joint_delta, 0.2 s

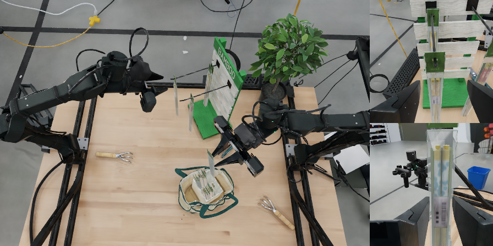R joints 1 69 64 -5 -33 -3, -102 -78 377, -57 81 -14, 82 57 -4, 21. L joints 27 75 74 -26 5 3, 172 88 329, 33 -83 -45, -93 -36 -1, 45. Camera -292 1 1032, 42 1 -91, 3 -100 0

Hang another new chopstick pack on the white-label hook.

R466540608397370586489 L494452483500595592501
